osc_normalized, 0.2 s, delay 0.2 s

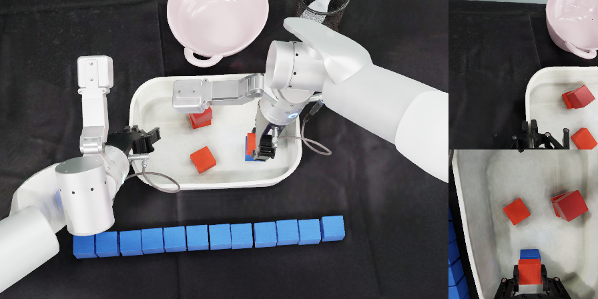R 494 -55 57, 1 17 -99, 99 -10 0, 29. L 515 139 67, 64 -14 -76, -4 -99 15, 4. Camera 91 22 1110, 35 -2 -94, -6 -100 0

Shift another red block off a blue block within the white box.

[0.007, 0.004, 0.100, 0.000, 0.000, 0.000, 1.00, 0.000, 0.000, 0.000, 0.000, 0.000, 0.000, 1.00]
